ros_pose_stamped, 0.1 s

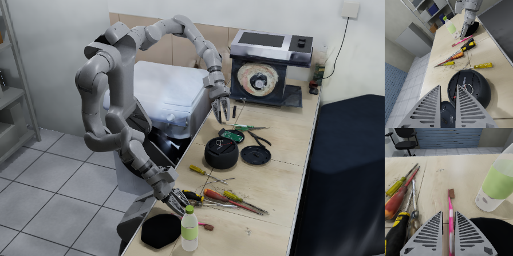R 482 -407 44, 71 -5 -70, -7 -100 0, 28. L 486 60 207, 41 -71 -58, -82 -1 -57, 34. Camera 893 -1461 1230, -29 77 -56, 94 35 0
right_pose: {position: {x: 0.4815, y: -0.4070, z: 0.0443}, orientation: {x: 0.923, y: -0.030, z: 0.384, w: 0.013}}
right_gripper: {position: 0.0275}
left_pose: {position: {x: 0.4858, y: 0.0605, z: 0.2071}, orientation: {x: 0.543, y: -0.702, z: 0.456, w: 0.061}}
left_gripper: {position: 0.0335}

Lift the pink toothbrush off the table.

right_pose: {position: {x: 0.4816, y: -0.4067, z: 0.0425}, orientation: {x: 0.923, y: -0.030, z: 0.384, w: 0.013}}
right_gripper: {position: 0.0274}
left_pose: {position: {x: 0.4856, y: 0.0604, z: 0.2071}, orientation: {x: 0.543, y: -0.703, z: 0.456, w: 0.061}}
left_gripper: {position: 0.0354}
